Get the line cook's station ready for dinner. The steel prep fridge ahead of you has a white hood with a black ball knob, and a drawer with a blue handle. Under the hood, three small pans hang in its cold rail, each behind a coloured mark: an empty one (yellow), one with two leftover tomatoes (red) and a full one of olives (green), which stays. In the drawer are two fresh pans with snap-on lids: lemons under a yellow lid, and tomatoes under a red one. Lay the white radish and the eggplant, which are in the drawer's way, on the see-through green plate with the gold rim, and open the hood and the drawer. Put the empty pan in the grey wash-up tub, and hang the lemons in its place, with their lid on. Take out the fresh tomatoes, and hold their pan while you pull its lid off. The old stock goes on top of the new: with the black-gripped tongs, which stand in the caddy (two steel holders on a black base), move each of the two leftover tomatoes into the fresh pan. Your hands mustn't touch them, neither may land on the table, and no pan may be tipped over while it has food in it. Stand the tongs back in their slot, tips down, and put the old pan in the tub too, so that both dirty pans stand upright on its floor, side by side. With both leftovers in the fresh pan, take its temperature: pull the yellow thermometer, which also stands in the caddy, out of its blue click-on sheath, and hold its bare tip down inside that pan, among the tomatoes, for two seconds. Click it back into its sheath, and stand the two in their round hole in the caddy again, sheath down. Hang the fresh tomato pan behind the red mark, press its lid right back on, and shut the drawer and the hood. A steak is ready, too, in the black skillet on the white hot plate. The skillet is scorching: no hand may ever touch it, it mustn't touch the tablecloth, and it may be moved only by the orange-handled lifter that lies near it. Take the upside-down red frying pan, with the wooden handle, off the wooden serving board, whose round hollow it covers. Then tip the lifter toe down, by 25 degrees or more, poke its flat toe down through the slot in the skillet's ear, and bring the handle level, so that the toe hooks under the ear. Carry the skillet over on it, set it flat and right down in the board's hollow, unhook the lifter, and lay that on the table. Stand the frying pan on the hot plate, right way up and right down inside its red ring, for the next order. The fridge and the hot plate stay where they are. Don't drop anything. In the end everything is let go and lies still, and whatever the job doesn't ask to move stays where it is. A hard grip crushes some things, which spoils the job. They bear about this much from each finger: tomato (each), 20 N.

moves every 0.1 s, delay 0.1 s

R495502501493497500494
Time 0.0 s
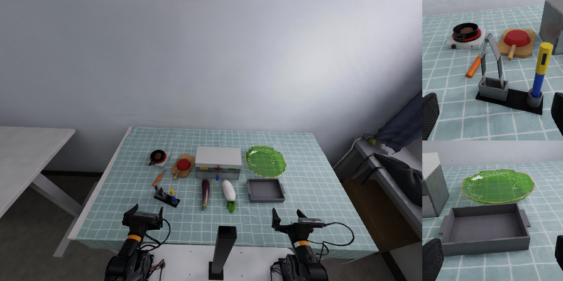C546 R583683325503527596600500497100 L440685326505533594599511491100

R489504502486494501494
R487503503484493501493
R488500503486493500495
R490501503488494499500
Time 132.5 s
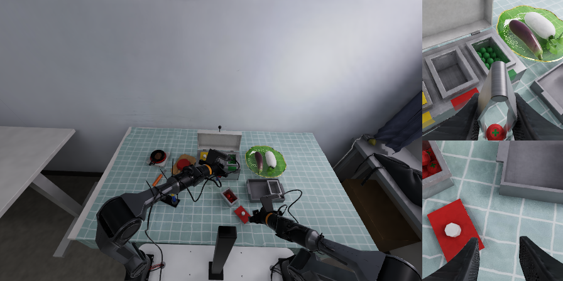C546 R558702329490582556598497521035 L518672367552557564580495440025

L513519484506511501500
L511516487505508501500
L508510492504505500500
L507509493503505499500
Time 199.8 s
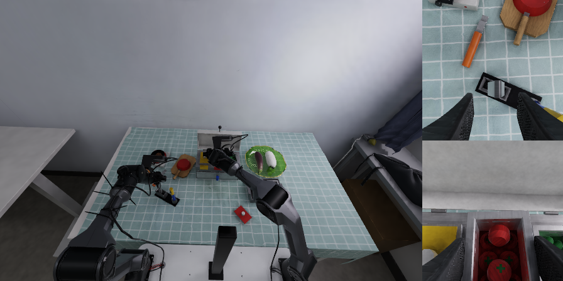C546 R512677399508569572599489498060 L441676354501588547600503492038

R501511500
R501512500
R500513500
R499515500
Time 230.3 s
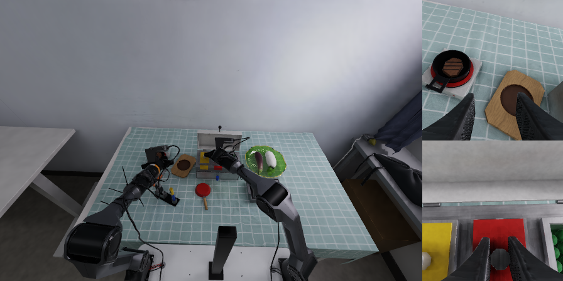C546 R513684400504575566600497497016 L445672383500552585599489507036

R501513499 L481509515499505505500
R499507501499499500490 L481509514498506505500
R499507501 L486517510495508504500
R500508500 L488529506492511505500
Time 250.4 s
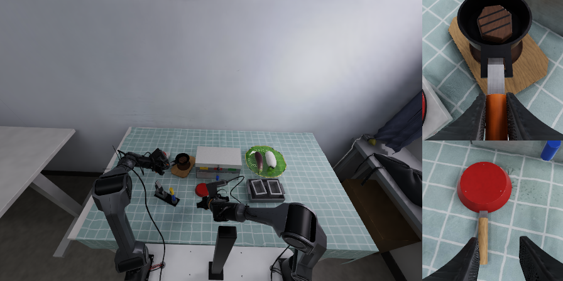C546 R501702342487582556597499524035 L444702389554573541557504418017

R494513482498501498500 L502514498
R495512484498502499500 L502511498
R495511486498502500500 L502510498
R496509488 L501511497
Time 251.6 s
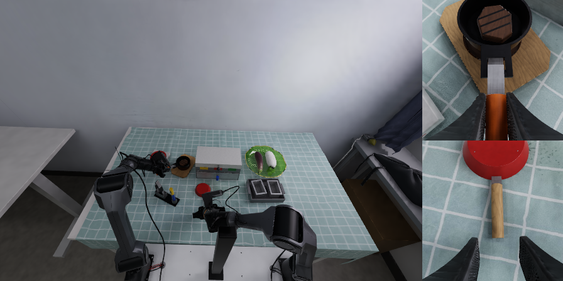C546 R498711336490584553597497523035 L444706389554574540557503418017

R498499503
R498499503
R498499503
R498499503
R498499502
R499499502
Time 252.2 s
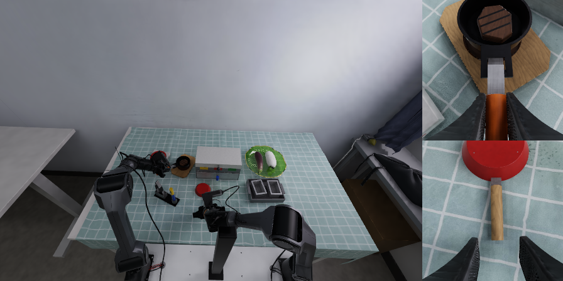C546 R498711336490584554597497523035 L444706389554574540557503418017

hold
hold
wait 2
R498503504500501500500 L499504501500499499490
R496507509500502500500 L499507502
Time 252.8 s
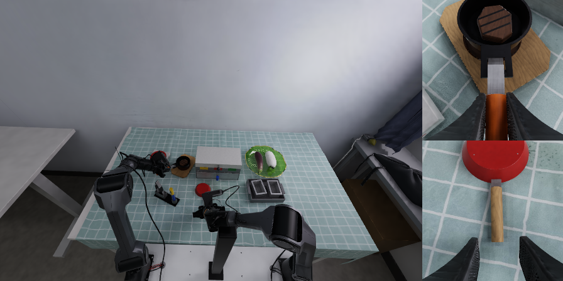C546 R498711337490584554597497522035 L444706389554574541557503418017

R496511512 L499509502
R497512511 L498510501
R497511509 L499508500
R497508506 L499506500
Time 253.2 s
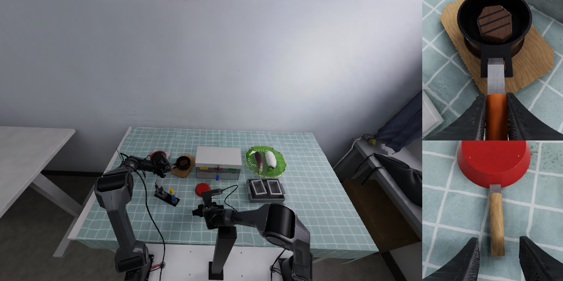C546 R498716340491584554598497521035 L444708389554574541558503418017

R497507505 L499507499
R498506505 L499508499
R498505504 L499508499
R498504504 L499508500
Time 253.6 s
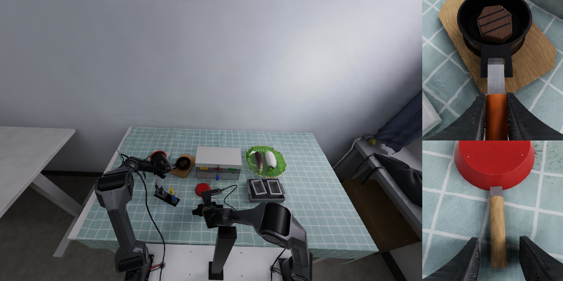C546 R497718342491584554598497521035 L444710389554574541558503418017

R498503503 L499508500
R498501502 L499507500
L499506499
L499504499
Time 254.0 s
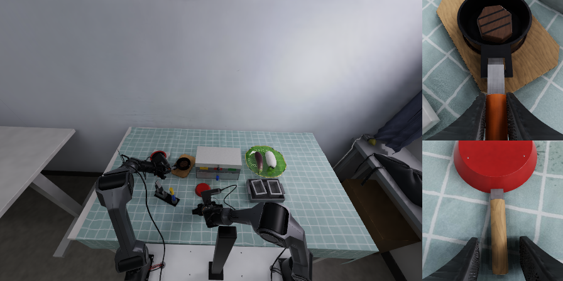C546 R497719343491584554598497521035 L444711389554574541558503419017

L499503499
R500500500500500500494 L499503499
R500500500500500500494 L499503499
R500500500500500500487 L499503500
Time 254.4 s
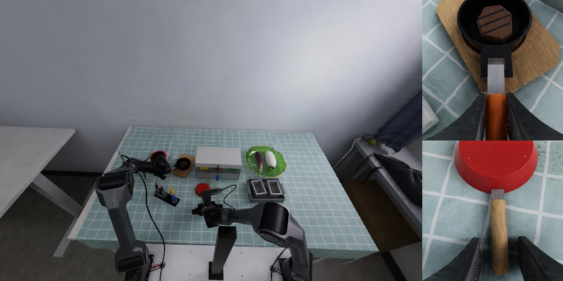C546 R497719343491584554598498521030 L444712389554574541558503418017

R500500500500500500487 L499502500
R500500500500500500487
R500500500500500500489
R500500500500500500491
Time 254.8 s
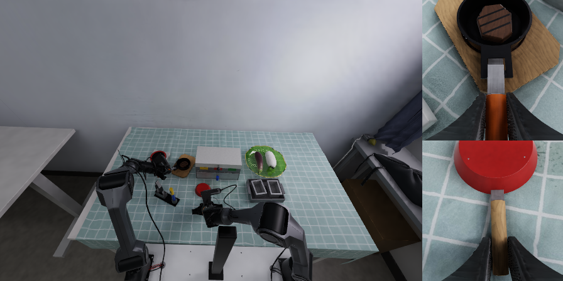C546 R497719343491584554598498521013 L444712389554574541558503418017

R500500500500500500492
R500500500500500500495
R500500500500500500495
hold
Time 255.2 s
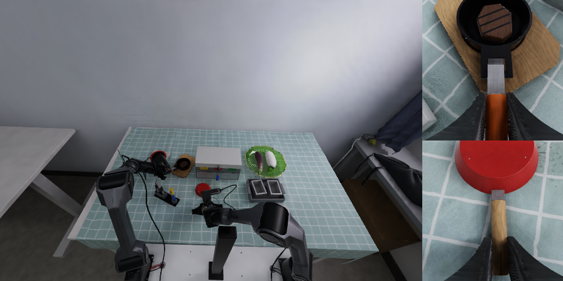C546 R497719343491584554598498521013 L444712389554574541558503418017

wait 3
L500492504499499506490
L499485507498498511490
L500484508495497513490
L501486506494497513490
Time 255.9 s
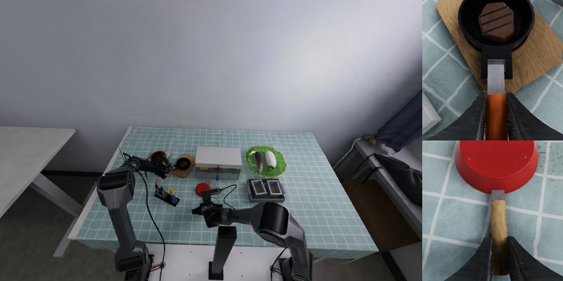C546 R497719343491584554598498521013 L444710390547579539558505419017

L503492501491498512490
L504497498489499512490
L503497498488500512490
L502498497488500512490
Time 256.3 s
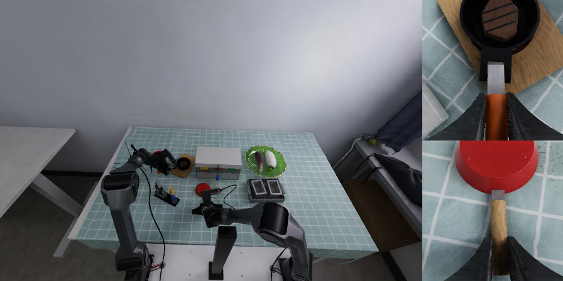C546 R497719343491584554598498521013 L445708391535588531559505419017

L501499497488499513490
L501498498489499513490
L501496499490499513490
L500495499490499512490
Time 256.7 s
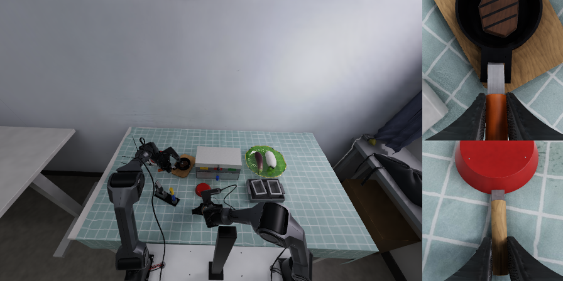C546 R497719343491584554598498521013 L445707391522595520558504419017

L500495499491498512490
L500494499491498512490
L500495499492499511490
L499496499494499509490
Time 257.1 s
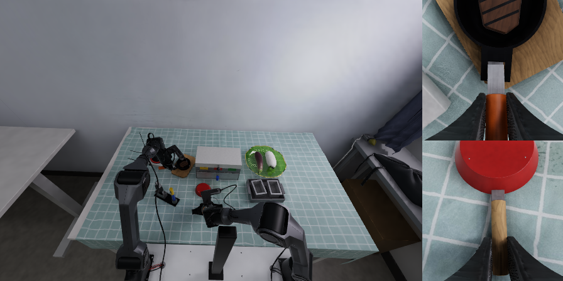C546 R497719343491584554598498521013 L445705391510599512559503419017

L496492497499499503490
L493488495503499498490
L490487493504499496490
L489487493505500496490
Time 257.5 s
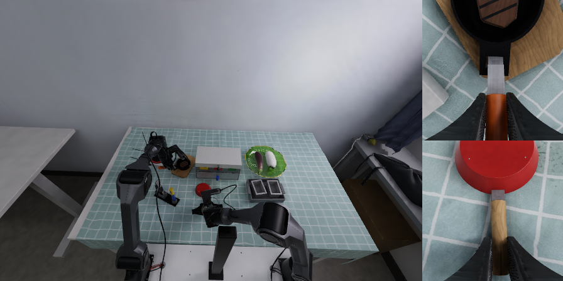C546 R497719343491584554598498521013 L444703388509599509559502420017

L492490497505500497490
L493490497505500497490
L492490496505499496490
L492492495504499495490
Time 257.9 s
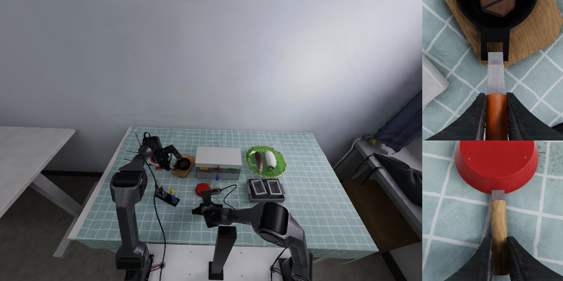C546 R497719343491584554598498521013 L442701386514598512560502420017

L493495496503499495490
L494498496503500495490
L497498498503500497490
L498497500
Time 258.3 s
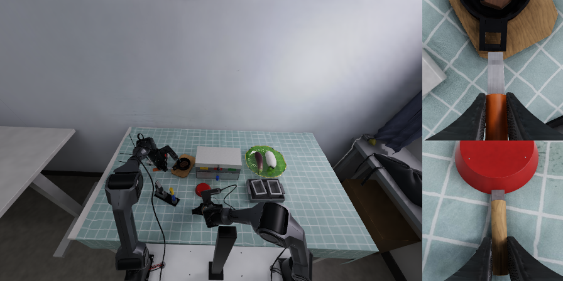C546 R497719343491584554598498521013 L440701384519597513560499420017

L499496501
L499496502
L499496502
L499497501
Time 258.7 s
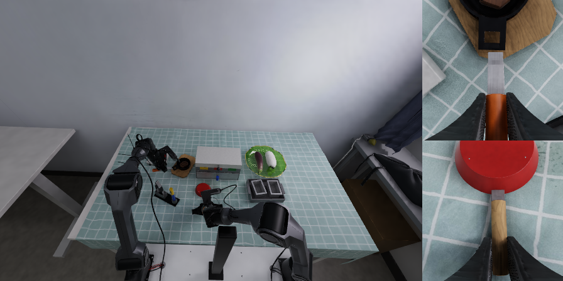C546 R497719343491584554598498521013 L440701385520597514560500420017

L499498500
hold
hold
hold
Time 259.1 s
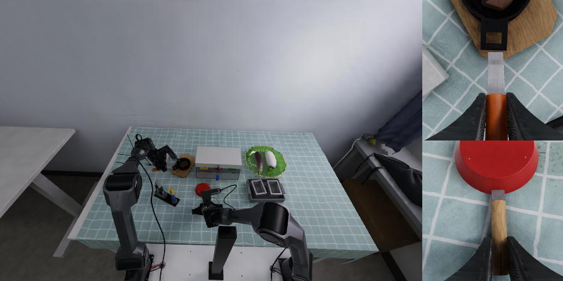C546 R497719343491584554598498521013 L440700385520597515560500420017

hold
L494498500504494503490
L488497499508488507490
L483497499511483508490
L480497500512481509490
L480498500513481508490
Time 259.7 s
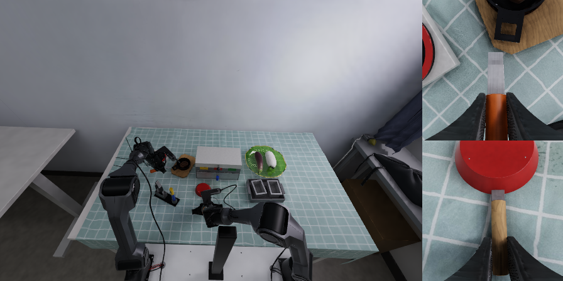C546 R497719343491584554598498521013 L435700384510596528572513431017

L481499500513480507490
L481501500514480505490
L481502501514480503490
L482504501514480500490
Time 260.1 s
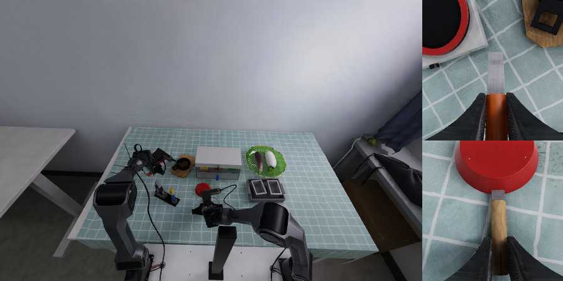C546 R497719343491584554598498521013 L429701383496591542584525453017

L482505502514480498490
L482506502514481496490
L482506502515481494490
L484507502515482492490
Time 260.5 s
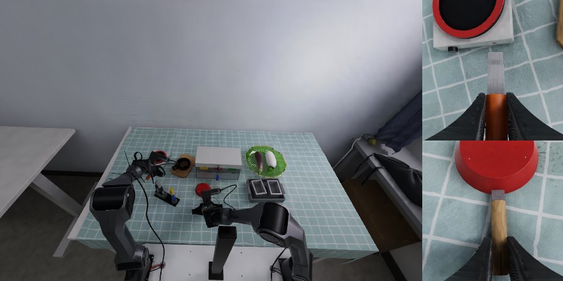C546 R497719343491584554598498521013 L424704382490584553594526476017

L485508502515482490490
L487509502514482489490
L488510502513481491490
L491508502509489493490
